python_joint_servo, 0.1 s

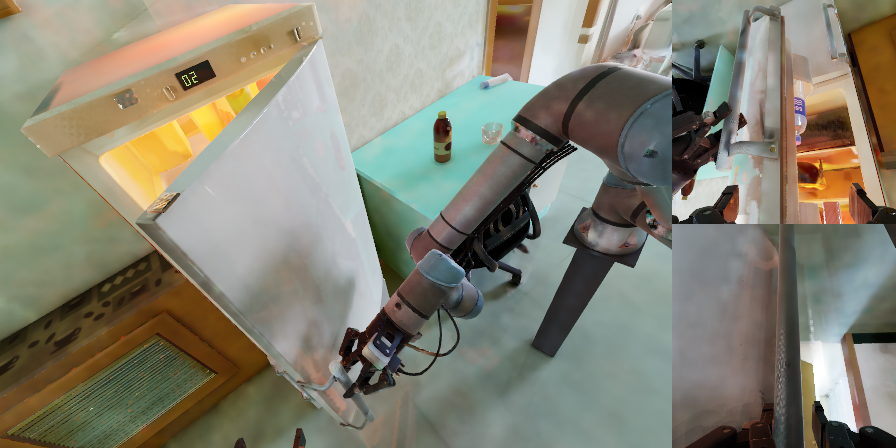R joints 148 -51 99 -195 -75 -8, 256 337 172, 22 83 -51, -97 26 0, 34. L joints 113 -142 151 -135 -141 48, 243 472 303, 64 -57 -51, 67 75 0, 87. Camera 12 381 808, 62 -39 -68, -69 -67 -25
right.servo_j([2.580, -0.899, 1.720, -3.402, -1.311, -0.140])
right.gripper.move(0.034)
left.servo_j([1.972, -2.476, 2.628, -2.350, -2.461, 0.839])
left.gripper.move(0.087)

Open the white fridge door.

right.servo_j([2.577, -0.935, 1.790, -3.436, -1.266, -0.174])
right.gripper.move(0.033)
